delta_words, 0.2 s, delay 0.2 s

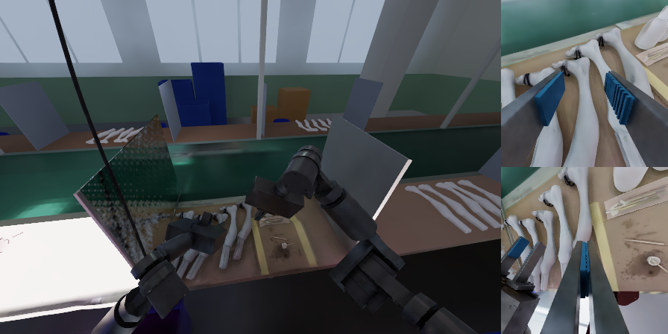R 30 458 378, -31 92 25, 93 35 -11, 0. L -120 511 387, 23 60 76, 96 1 -29, 44. Base. Camera 585, 0 57 82, 100 -1 0

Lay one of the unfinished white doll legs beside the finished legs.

R right 0 tipaway 0 L left 1 down 3 near 4 tipnear 1 tipleft 1 close 1 B503500500
